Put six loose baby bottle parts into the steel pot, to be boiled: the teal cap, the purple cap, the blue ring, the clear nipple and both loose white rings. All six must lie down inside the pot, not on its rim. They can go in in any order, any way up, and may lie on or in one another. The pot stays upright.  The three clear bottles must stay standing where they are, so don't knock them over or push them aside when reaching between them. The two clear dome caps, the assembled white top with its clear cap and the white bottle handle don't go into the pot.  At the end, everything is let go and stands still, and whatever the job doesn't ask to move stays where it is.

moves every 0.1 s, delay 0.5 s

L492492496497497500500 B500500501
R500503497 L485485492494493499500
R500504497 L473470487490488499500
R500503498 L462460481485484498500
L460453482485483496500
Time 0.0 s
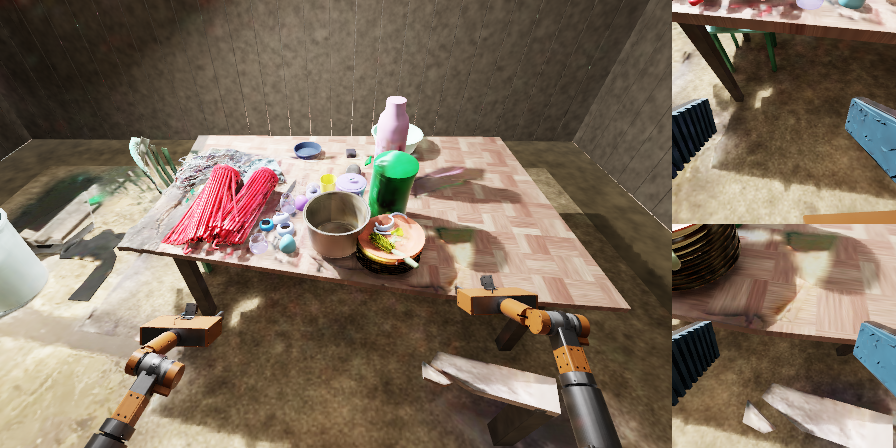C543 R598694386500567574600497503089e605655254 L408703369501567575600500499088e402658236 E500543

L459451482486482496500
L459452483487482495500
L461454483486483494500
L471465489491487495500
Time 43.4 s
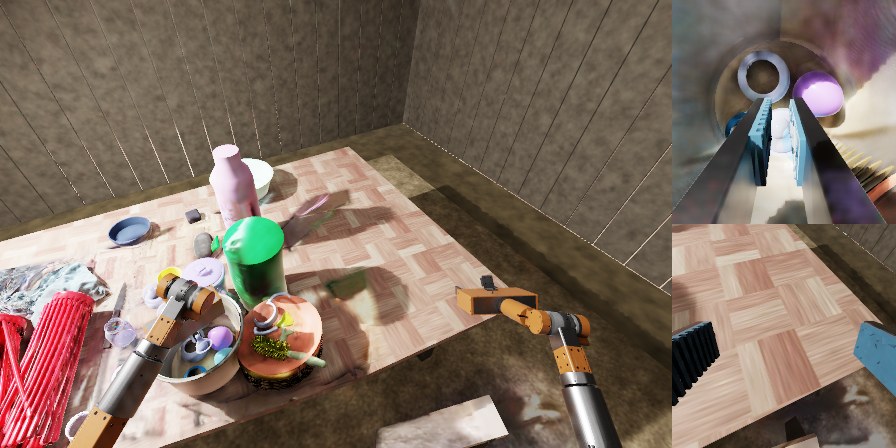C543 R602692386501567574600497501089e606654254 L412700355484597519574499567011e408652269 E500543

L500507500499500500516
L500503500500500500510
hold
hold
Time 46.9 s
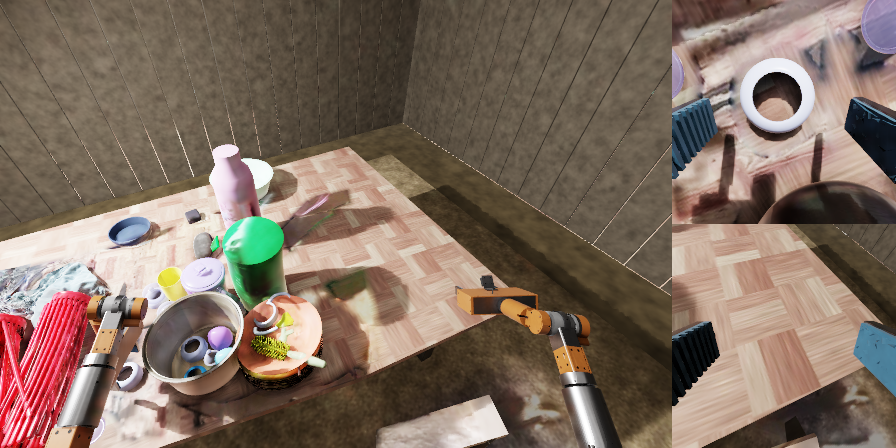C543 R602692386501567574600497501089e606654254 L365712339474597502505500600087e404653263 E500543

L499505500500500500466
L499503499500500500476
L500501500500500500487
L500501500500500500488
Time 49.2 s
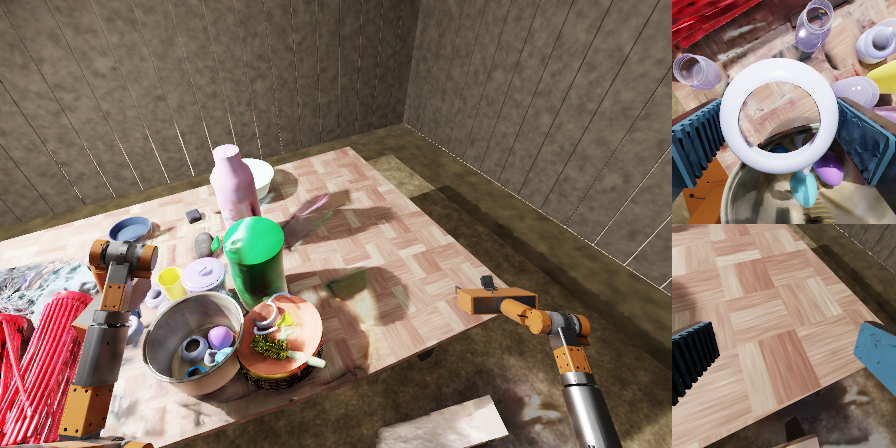C543 R602692386501567574600497501089e606654254 L386672349468595508526501597066e411648278 E500543

L497555500
L495546499
L495534500
L496523499
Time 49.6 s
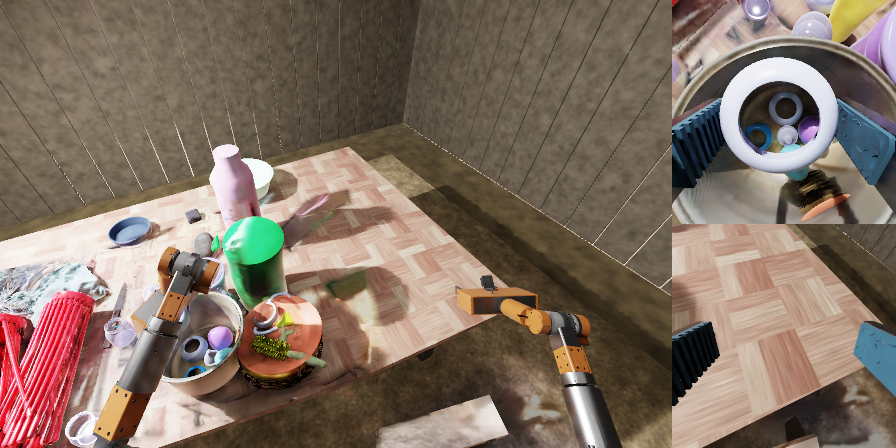C543 R602692386501567574600497501089e606654254 L406683357466592517545500589066e418649275 E500543

L497516500
L498512500
L499508500500500500517
L499506500500500500517
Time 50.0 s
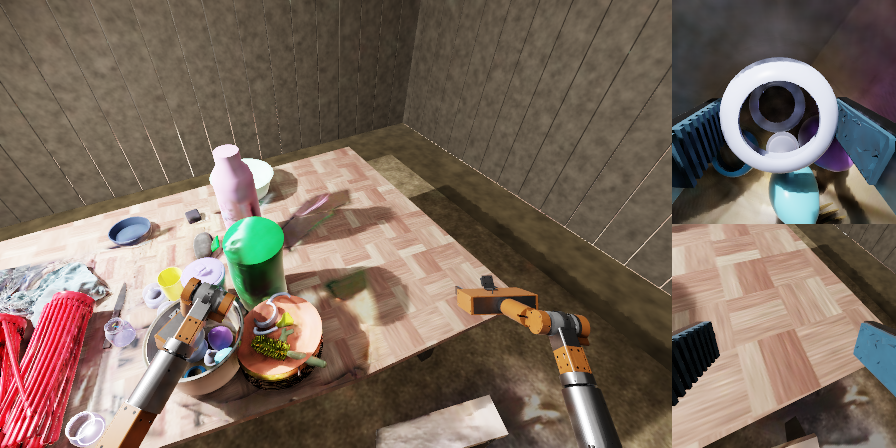C543 R602692386501567574600497501089e606654254 L405704357466592516546502589066e417651270 E500543

L499503500500500500510
hold
hold
hold
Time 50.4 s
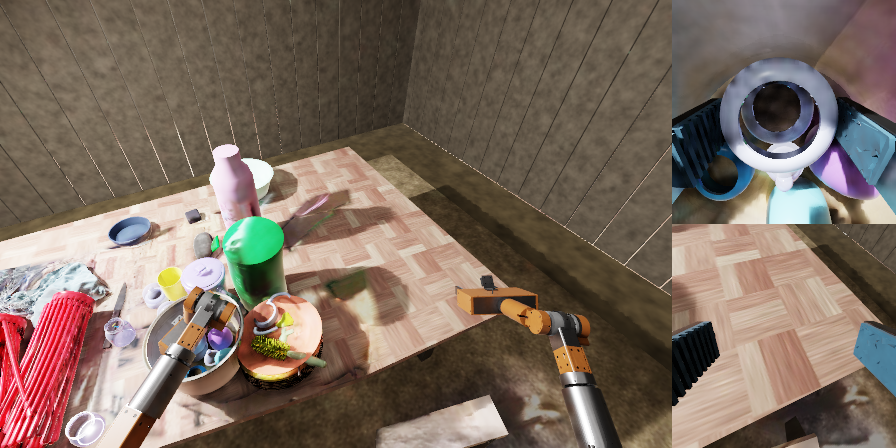C543 R602692386501567574600497501089e606654254 L404709358466592517546501589072e417652269 E500543

L503491497
L506482495
L513467491
L517455487
L522450485501500499505
L524447483501500499505
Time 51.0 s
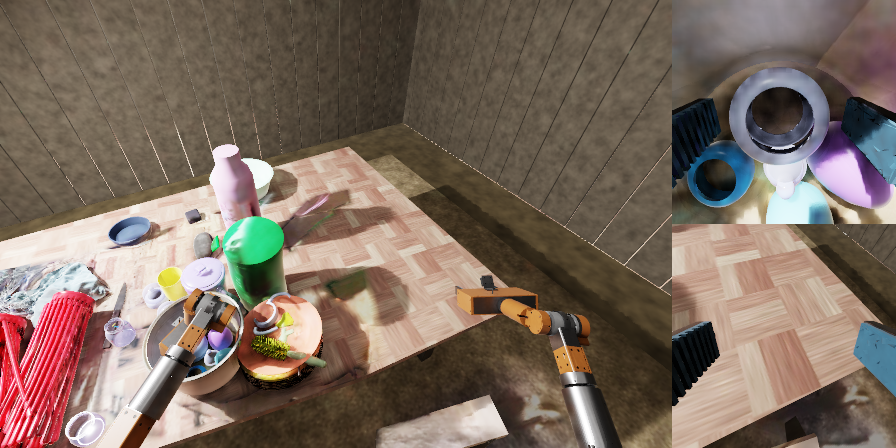C543 R602692386501567574600497501089e606654254 L403709357465592516546501589082e417652268 E500543

L524448484
L523450485
L518463489
L513476493
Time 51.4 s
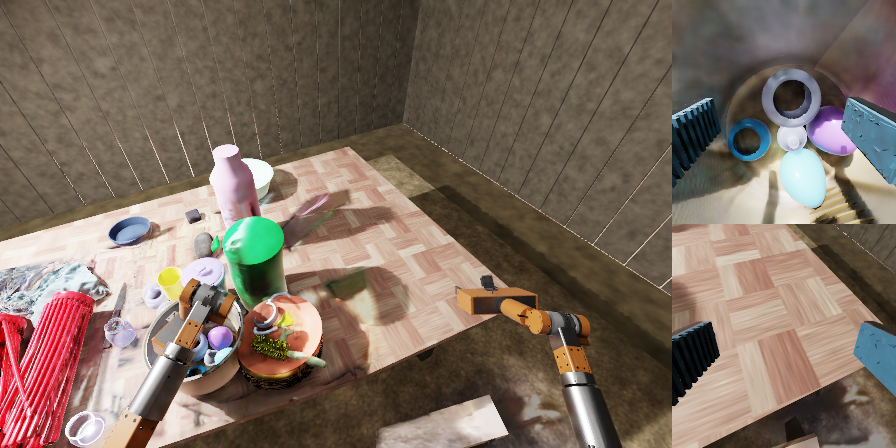C543 R602692386501567574600497501089e606654254 L409691351465592516545502589085e422651268 E500543

L506489497
L502498500
hold
hold
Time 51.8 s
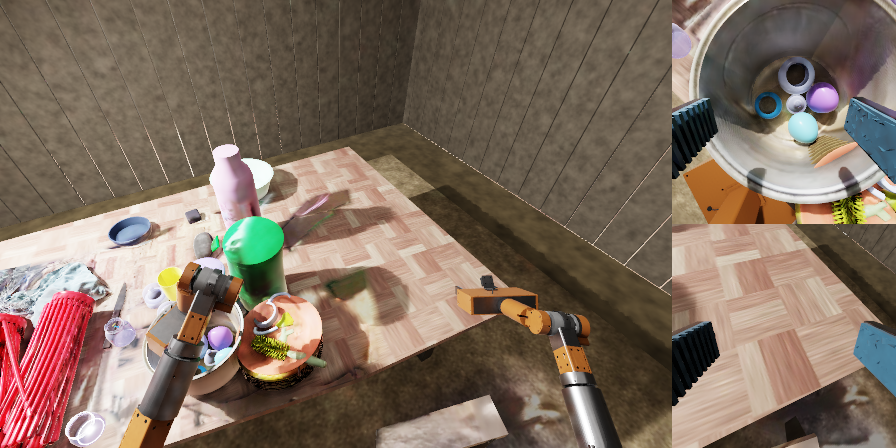C543 R602692386501567574600497501089e606654254 L418671343466592516545501589086e430650270 E500543

hold
hold
hold
hold
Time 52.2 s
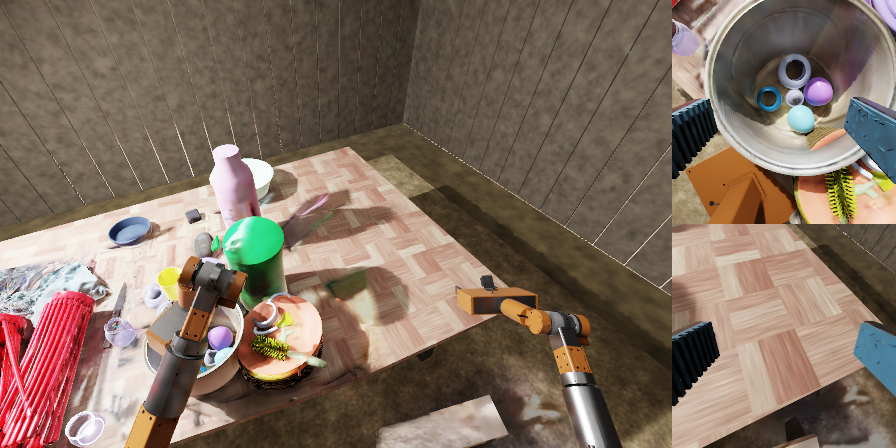C543 R602692386501567574600497501089e606654254 L420668342465592516545502589086e432649271 E500543

hold
hold
hold
hold
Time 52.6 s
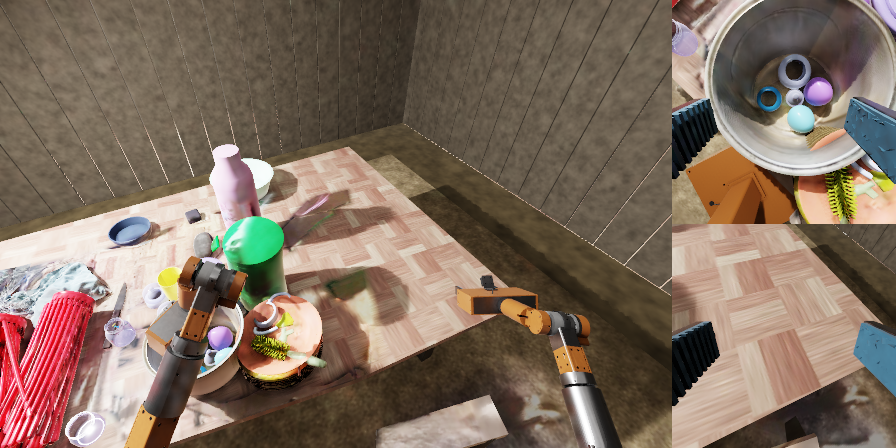C543 R602692386501567574600497501089e606654254 L420668342465592516545502589086e432649271 E500543

hold
hold
hold
hold
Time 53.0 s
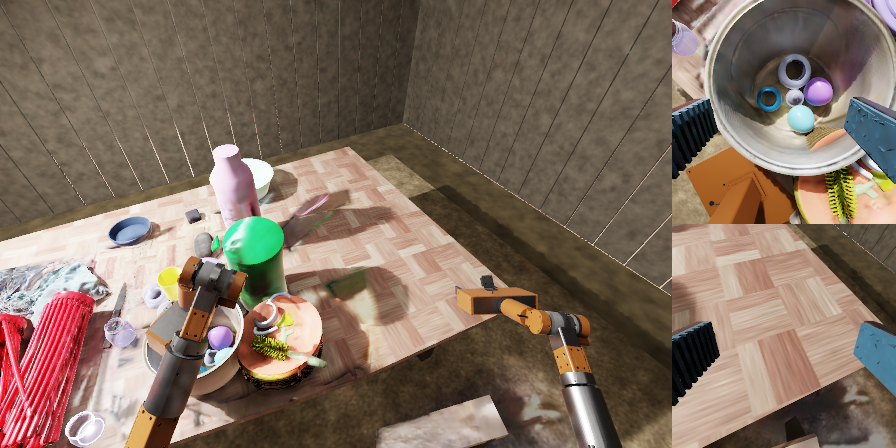C543 R602692386501567574600497501089e606654254 L420668342465592516545502589086e432649271 E500543

done
